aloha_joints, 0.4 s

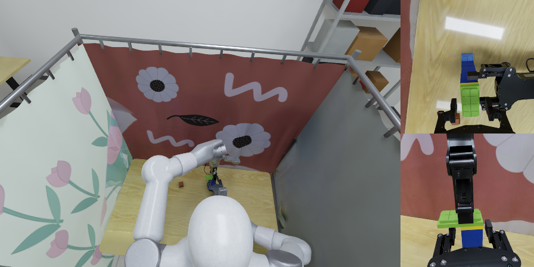R joints 30 28 -85 -87 35 -25 -51, 481 -4 129, 95 32 1, 32 -95 0, 47. L joints -99 0 119 -57 -63 60 -49, 491 6 173, -1 -1 -100, -95 -31 1, 45. Camera -62 60 1230, 63 4 -77, 10 -99 3
[-1.736, 0.007, 2.083, -0.991, -1.093, 1.046, -0.860, 0.64, 0.519, 0.486, -1.489, -1.513, 0.607, -0.440, -0.888, 0.66]

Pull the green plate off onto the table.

[-1.734, -0.001, 2.095, -0.986, -1.106, 1.039, -0.843, 0.66, 0.520, 0.490, -1.488, -1.518, 0.607, -0.439, -0.888, 0.65]
